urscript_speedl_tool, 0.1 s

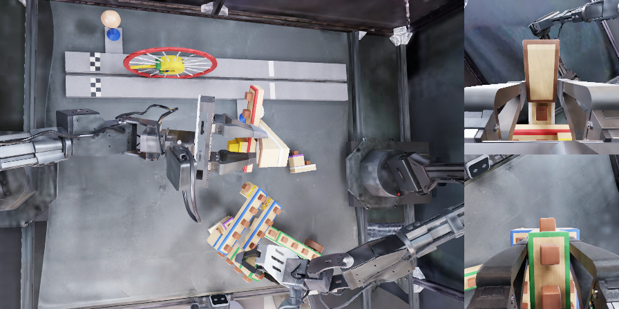R 222 696 -173, -58 81 -10, -74 -48 47, 31. L 194 531 54, 98 -20 -9, 3 51 -86, 31. Camera 870, 27 96 7, 96 -27 0

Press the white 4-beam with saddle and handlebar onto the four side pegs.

speedl(in_tool([0.088, -0.065, -0.077, -0.02, 0.20, -0.83]), a=5) # right
rq_move(255) # right
speedl(in_tool([-0.038, -0.005, 0.096, 0.03, 0.01, -0.02]), a=5) # left
rq_move(255) # left
